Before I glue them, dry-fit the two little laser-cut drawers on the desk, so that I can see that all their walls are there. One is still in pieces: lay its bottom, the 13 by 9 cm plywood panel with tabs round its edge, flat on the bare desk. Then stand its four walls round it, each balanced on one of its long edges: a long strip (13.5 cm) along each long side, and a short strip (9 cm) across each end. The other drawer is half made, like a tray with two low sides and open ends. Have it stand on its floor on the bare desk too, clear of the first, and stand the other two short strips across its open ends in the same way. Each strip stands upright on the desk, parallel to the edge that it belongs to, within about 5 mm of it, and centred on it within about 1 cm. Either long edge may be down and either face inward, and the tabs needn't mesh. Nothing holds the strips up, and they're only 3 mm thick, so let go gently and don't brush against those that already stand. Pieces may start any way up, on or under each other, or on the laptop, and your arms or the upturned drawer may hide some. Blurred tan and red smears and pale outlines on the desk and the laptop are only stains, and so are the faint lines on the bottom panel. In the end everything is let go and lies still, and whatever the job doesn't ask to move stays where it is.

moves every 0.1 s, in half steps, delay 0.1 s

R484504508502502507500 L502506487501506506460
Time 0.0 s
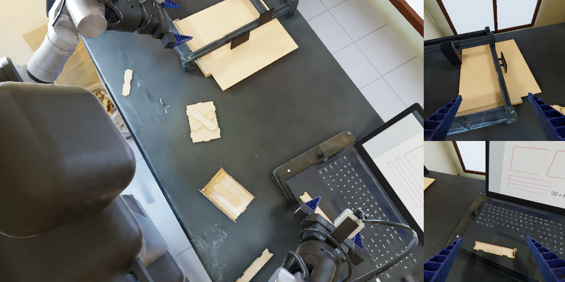C573 R575713272551557564577503436103e498687182 L484712401577556530535502406103e386702345

R468508516504504515500 L505512476502512511460
R448510526508504523460 L510516460504518518460
R439510532510506527460 L511520451503522522469
R451510526506504522460 L510516460504518518482
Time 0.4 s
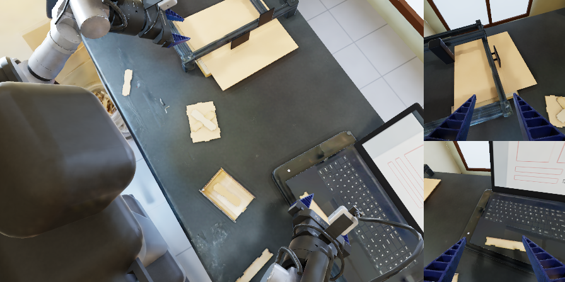C573 R568715275546561565573515434080e498688183 L484715396574563524526506404053e387700348

R450508527506504522460 L509516462504518518493
R440512530508506526460 L509520454503522522500
R450510527507504520474 L509514462502518517500
R450510527506504522490 L509518457503520520500
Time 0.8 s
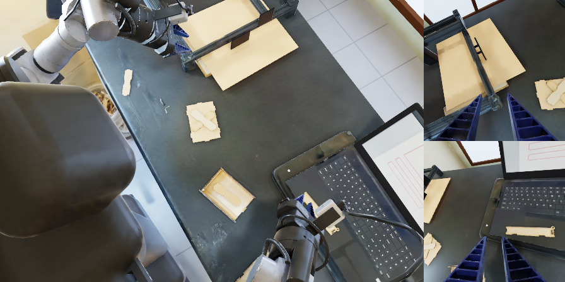C573 R557717280538565566566530432022e497691186 L486719387567572516512511401040e390698354

R440510530507506528500 L509526447505526526500
R459506522507504518500 L508516466502518517500
R462506521505504516500 L508516466502516517500
R448512526507506525500 L507524453504522525500e530470540
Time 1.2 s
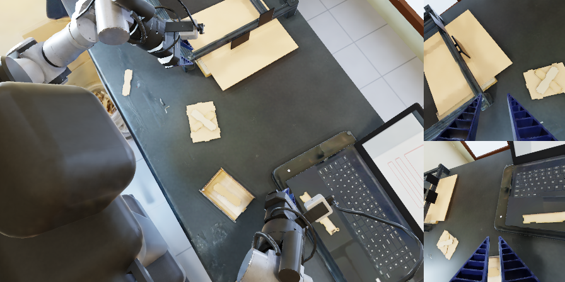C573 R548719285531567568558543431016e496694189 L488723379558581509497513401040e395695359

R440512530508504526500 L513526440504528528500e540462547
R441510529508506526500 L509528444506528529500
R444510528507506525500 L511528441506528529500
R445512527508504523500 L511528441506528529500
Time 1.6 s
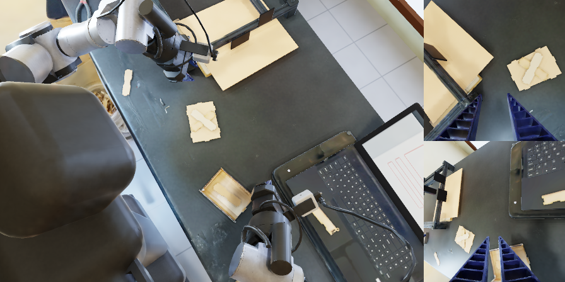C573 R537721291522568570545556431016e493697193 L490728368542591502476514404040e404689366

R453510523507504520500 L513528440504528528500e567462527
R456510519506504519500 L511528441504528528500e568454526
R461508519504504518500 L510530450506528529500
R465508517504504515500 L509530447506528529500
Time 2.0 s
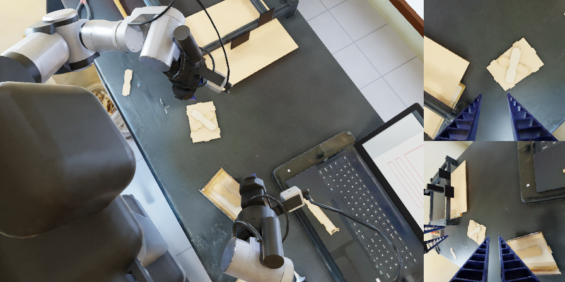C573 R528723295514567573535565433016e489700195 L492734356523597499455510411040e418684369

R480506510503502510500 L505518466502516517500
R486504505502502507500 L503520475502514514500e537470507
R489502504501502506500 L502528477504516518500e544462508
R488502506501502506500 L503528480507516518500
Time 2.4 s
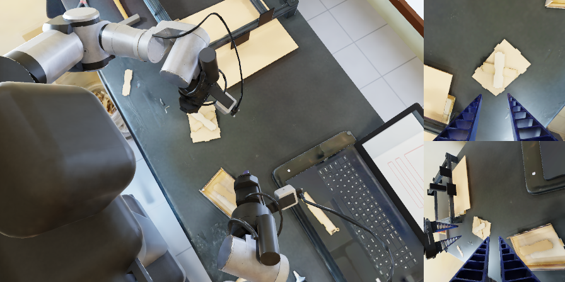C573 R524724297511567574529569433016e487702197 L493738348509600498442504419040e429681368

R492502504 L502518484502510511500
R493502502 L500516493501506506500
R493502502500500503500 L498518499e509474512
R492500504 L500520497500502503500e509468514
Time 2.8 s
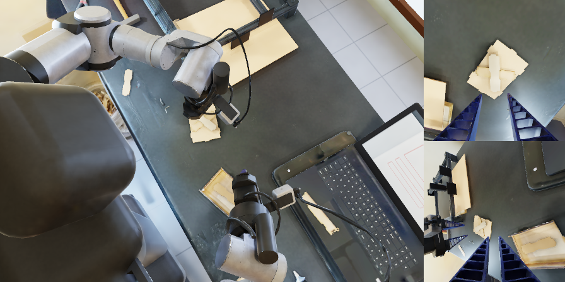C573 R522724298510567574527569433016e486702197 L494742345503600499437501423040e435678367

R495500504 L498514506
R495502504500500503500 L499514502
R496500502 L500514500500502503500
R496500502 L498514499e509482504
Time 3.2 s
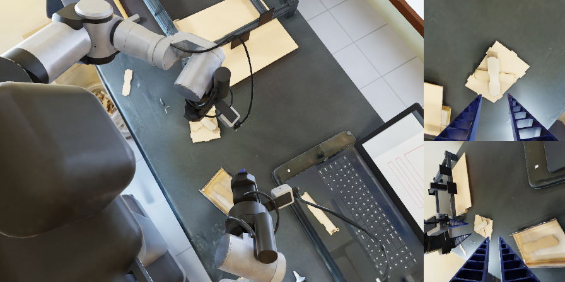C573 R521725298509567574526570433016e486702198 L494745345502600500436501423040e436674368

R496500502500500503500 L500512497e510478507
R496500502 L498506506
L498504503
hold
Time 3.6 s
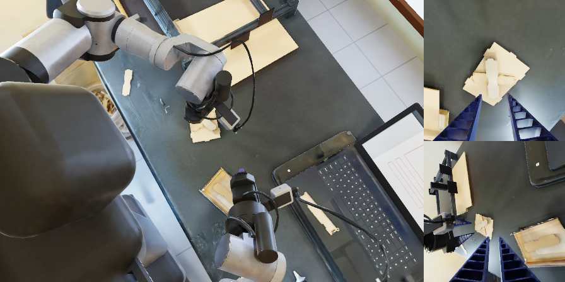C573 R521725298509567574525570434016e486702198 L494747344501600500435500424040e437672369

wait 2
L498510503
L499518504
L498532506
L500544503
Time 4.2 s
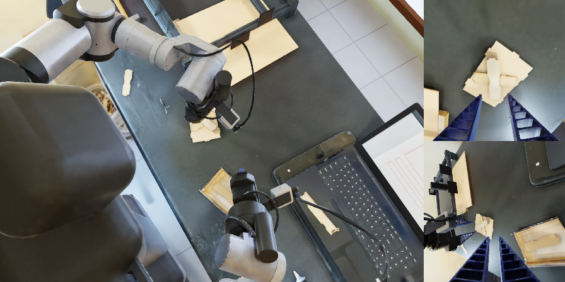C573 R521725298508567574525570434016e486702198 L494749346501600500435501424040e437673369

L497546500500498503500
L497540498
L498528499
L498520499
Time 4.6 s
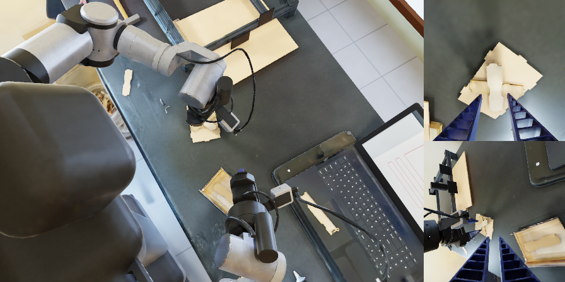C573 R521725298508567574525570434016e486702198 L494757346500600500436500423040e437676367

L500510497
L498504496
L500502497498500499495
L500502497498500499495
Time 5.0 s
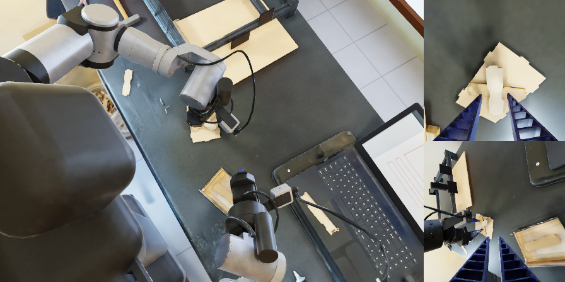C573 R521725298508567574525570434016e486702198 L494759346500600500436500423040e437677366

L500502497500500500492
L500502500500500500492
L500502500500500500492
L500502500500500500492
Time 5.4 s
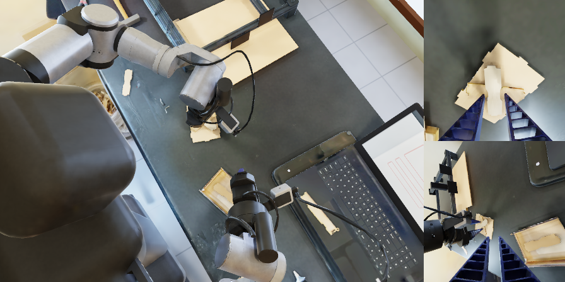C573 R521725298508567574525570434016e486702198 L494759346500600500436500423031e437677366

L500502500500500500492
L500502500500500500492
L500502500500500500492
L500502500500500500492
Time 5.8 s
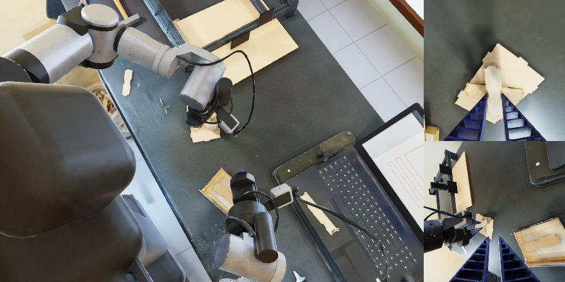C573 R521725298508567574525570434016e486702198 L494759346500600500436500423023e437677366

L500502500500500500495
L500502500500500500495
R496500502 L500494500500500500506
R493500502 L500484500
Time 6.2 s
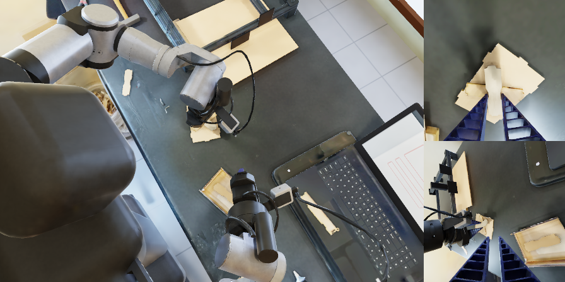C573 R520725299508567574525570434016e486702198 L494759346500600500436500423023e437677366

R493500502 L500462500493492502500
R493502502 L502446497486482502500
R493502502 L513444490482476501500
R493500502 L518450479479474502500
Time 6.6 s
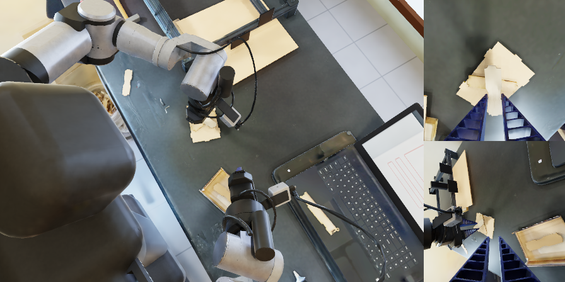C573 R519725299508567574525571434016e485703198 L494752345499600493443493418023e437674368

R493500502 L526456472478472503500e516480502
R492502501 L529464464478472503500e518484499
R492502501 L533470462479472502500
R494500501 L534474458476472502500
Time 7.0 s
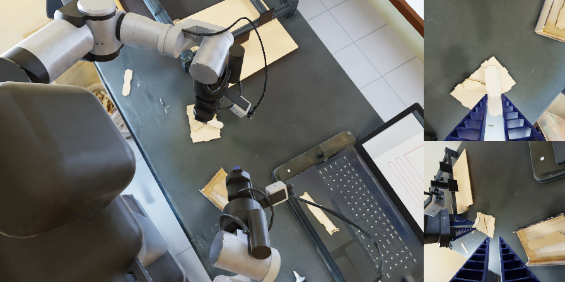C573 R518725300508567574525570434016e485703199 L498744339499597477461479411023e439672368

R494500501 L535476456476472502500
R494500501 L534478458478472503500
R493502502 L533478455478472503500
R494502501 L533478455475472504500
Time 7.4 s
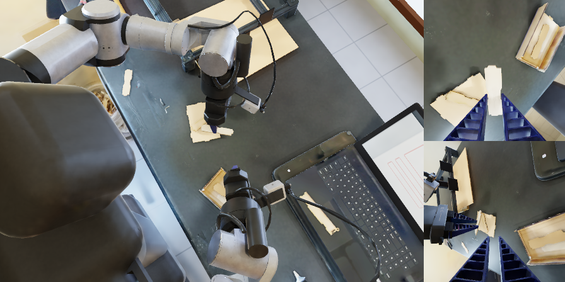C573 R517725301508567574525571434016e484703199 L505740330503592462480463409023e442673365

R494500501 L533478455475472504500
R494500501 L532480457478470503500
R494500501 L531478455476472502500
R494500501 L531478455476474502500
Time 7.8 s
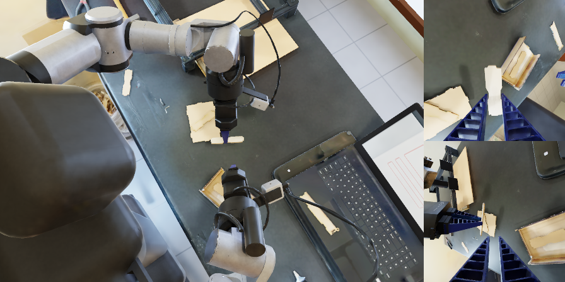C573 R516725301508567574525571434016e484704199 L511736321510585448500448415023e443675363

L519486474486484502500
R497502500 L515488476487486500500
L520486473484484501500
R497500500 L520486470484486501500
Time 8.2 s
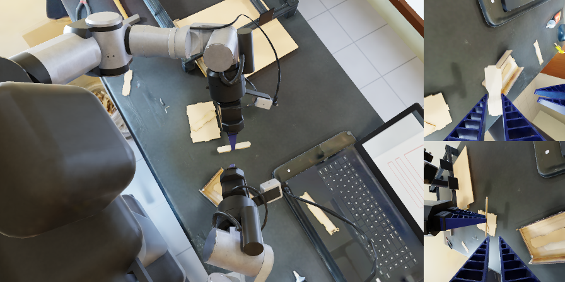C573 R515725301508567574525570434016e483704199 L516733315517579441512439422023e442678362

L513490482492490501500
R498500499 L508492486493492502500
L510490483492492501500
R498502499 L510490483492492501500
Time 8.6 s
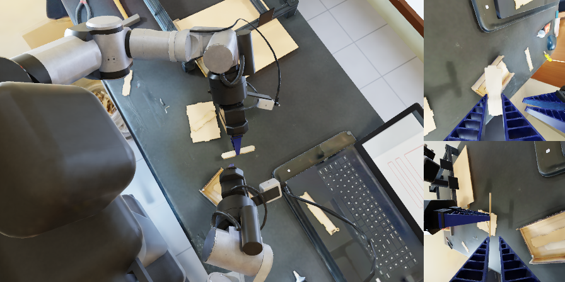C573 R514725301508567574525571434016e483704200 L518732312520575437519434427023e442679361

L508492486493494500500
L507490488493494500500
R499498502 L507490488493494500500
L508490486494494498500
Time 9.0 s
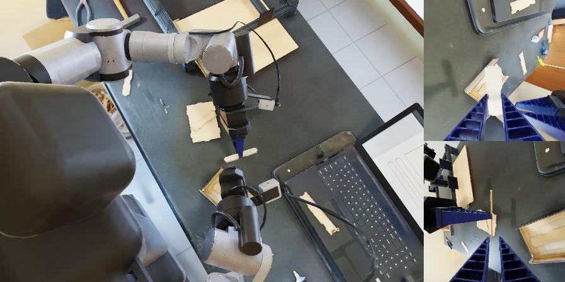C573 R514725301508567574525570434016e483704199 L520731310523572435524431432023e442680360

L507492488
L503494492
L502496497
L501496498
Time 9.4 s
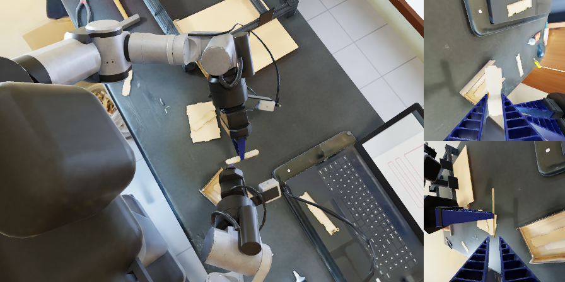C573 R514725301508567574525570434016e483704200 L521730308525571434525429434023e441681360

L501496498
L501496498
L501496498
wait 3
R502512514501502498500
R504524528
R500526530
R502522524
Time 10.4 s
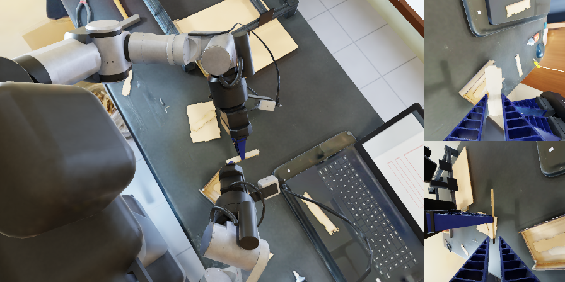C573 R515728305510566574525571434016e482705202 L521730308525571434524429434023e441681360

R502512514
R502504504
R502500501500500500495
R500500500500500500495
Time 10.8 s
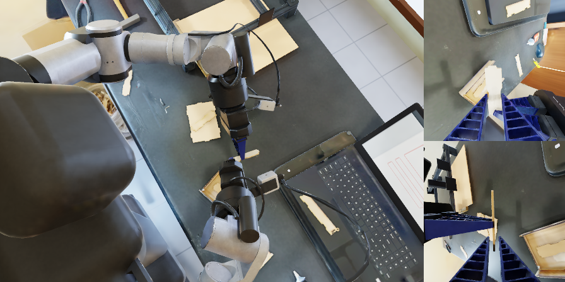C573 R515730307509566574525571434015e482706204 L521730308525571434524429434023e441681360

R500502500500500500494
R500502500500500500495
R500502500500500500495
R500500500500500500495
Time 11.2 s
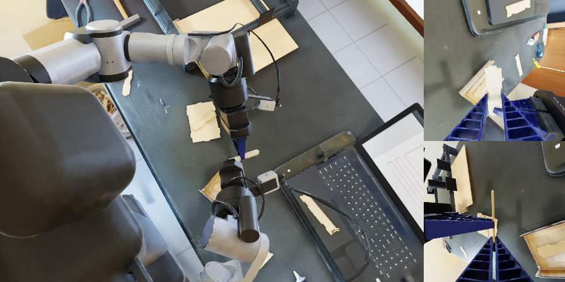C573 R515730307509566574525571434004e482706204 L521730308525571434524429434023e441681360

hold
hold
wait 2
R500500500500500500506 L500500500499500502518
L500500500499500502518
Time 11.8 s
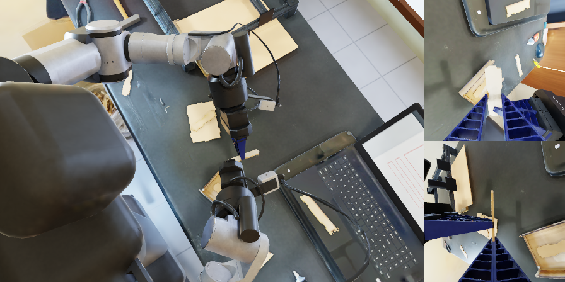C573 R515730307509566574525571434002e482706204 L521730308525571434524429434025e441681360

L500502500500498500512
hold
hold
L499502504
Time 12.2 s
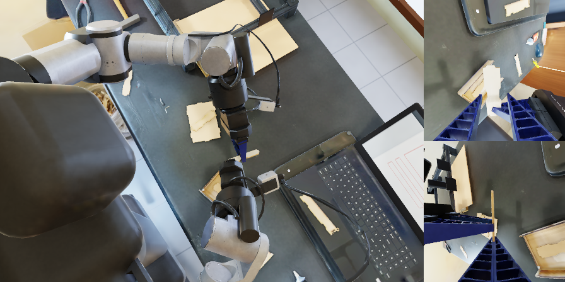C573 R515730307509566574525571434002e482706204 L521730308525570434524429434040e441681360

L500500503
L495486516
L489470529
R501504488495496496500 L478476546512496507500
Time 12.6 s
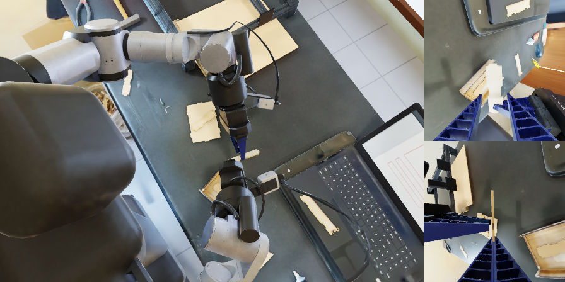C573 R515730307509566574525571434002e482706203 L520728310525571434525429434040e440680361

R504508478490492493500 L468488553523492512500
R509514462481486486500 L461504553526490515500
R513516450474482481500 L459516549528490516500
R512516444473480480500 L457524545528490516500
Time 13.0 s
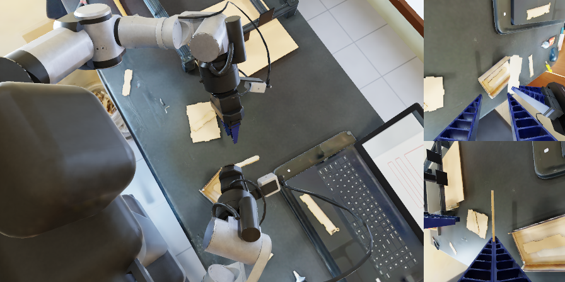C573 R515733301509573568534562429002e486704201 L514727321523582447537443427040e437676367

R511516446473482480500 L458526543528490516500
R512518447473482480500 L458528543528490516500
R511518448473480483500 L461526543526490515500
R511518446473480483500 L461528543526490515500
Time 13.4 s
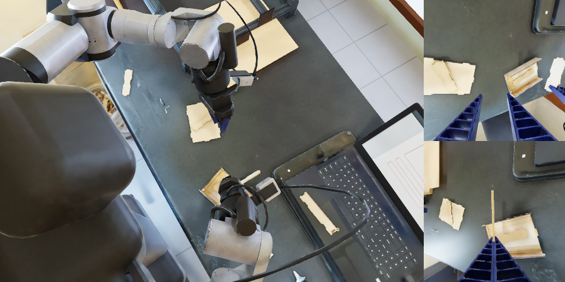C573 R518736290511584553551541425002e494700198 L505733331516593467549463421040e434673370

R511518446473480480500e547466477 L462528541526490515500
R511520446473480480500e548462479 L463530537526492515500
R510520450473482483500 L467532535525492513500
R505514469483490490500 L477522520516496509500
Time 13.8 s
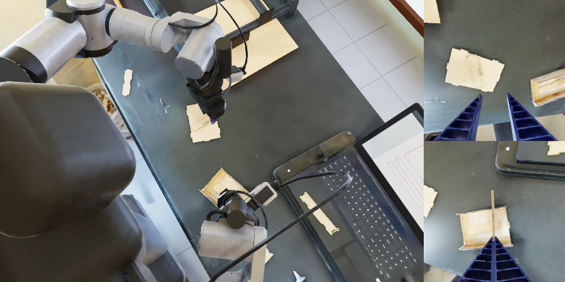C573 R520741279516591538566519427002e501694194 L498739340508599486558484421040e433672371

R506514479487490490500 L485520514511496508500
R506520475484488488500e530476493 L488522513512496507500
R506520475484490488500e535472493 L486524509510496507500e507490500
R506514482489492492500 L488518506506498505500e508486503
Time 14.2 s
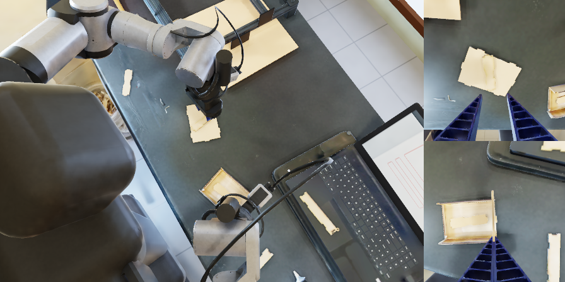C573 R520744273521593529572506431002e505691193 L495743344503600495562494422040e434672371

R503514492495496496500 L494516508506498502500
R504514495 L498516503
R502514497e512488497 L498516499503500502500
R502514497e517486498 L497516498
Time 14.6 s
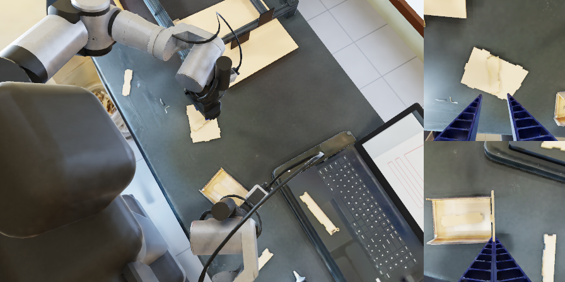C573 R521747272522594527574502433002e507689193 L494746345502600499563498423040e435670371

R503512500497498498500 L497514498
R501512498 L498514499502498501500e506494499
R501510498 L498514496e508492499
R503506500 L500506500
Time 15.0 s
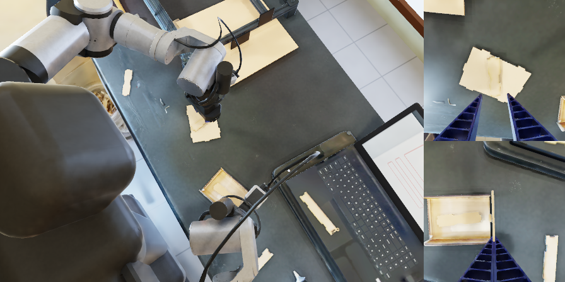C573 R521749272523594526575500433002e509688193 L494749345501600500564499423040e436671370

Re507494500
hold
hold
hold
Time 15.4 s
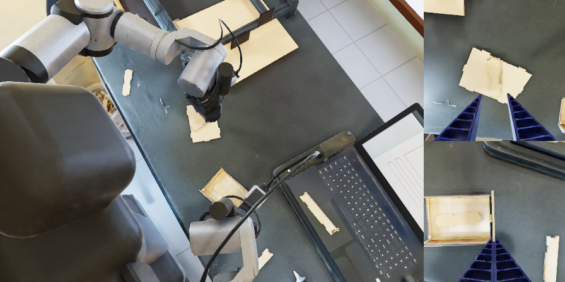C573 R521750271523594526575500433002e509687193 L494749345500600500564500423040e436670370

hold
R500506500 L500508500
R500510500 L500516500
R498520499 L500532500
R496528499 L500542497
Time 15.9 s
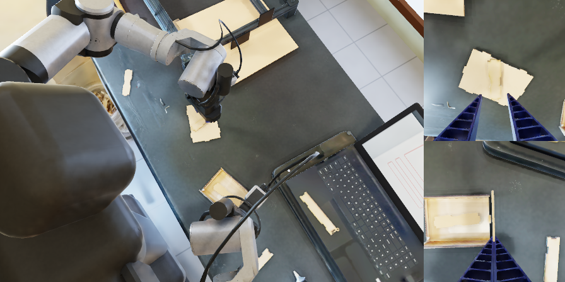C573 R521751272523594526574500433002e509688193 L494751345501600500564500423040e436671370

R496532499 L498540499
R497530498 L498534499
R497524498 L500526497
R497518498 L498518496
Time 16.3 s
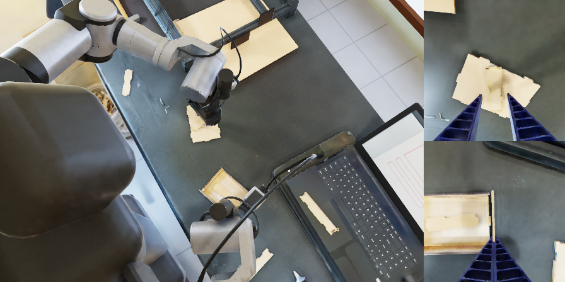C573 R521757272523594526574500433002e507689192 L494758346501600500564500423040e436674368

R498510499 L500510497
R498504499 L500504497
R498502499500500500514 L500502497500500500495
R498502499500500500514 L500502497500500500495
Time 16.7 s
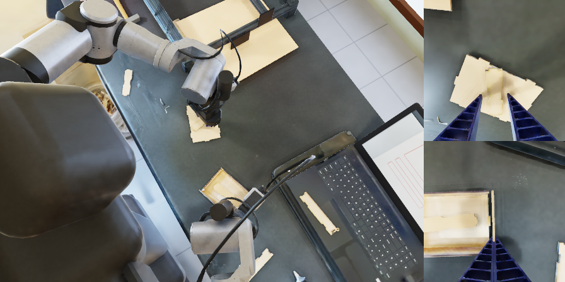C573 R521758272523594526574500433004e507689192 L494760346500600500564500423039e437674368

R497502500499500502510 L498502496500500500492
L499502494499500502492
L499502494499500502492
L501502496500500500492
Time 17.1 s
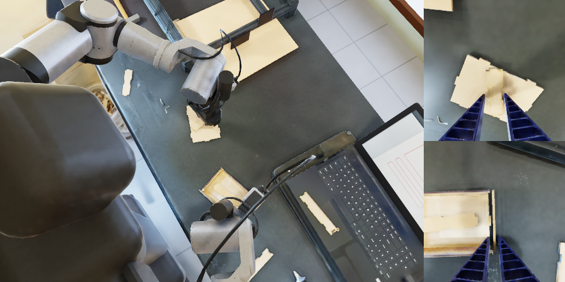C573 R521759272523594525574500433016e507689193 L494760346500600500564500423030e437675368

L500502497500500500492
L498502496500502500492
L498502496500500500492
L497502498499500502492
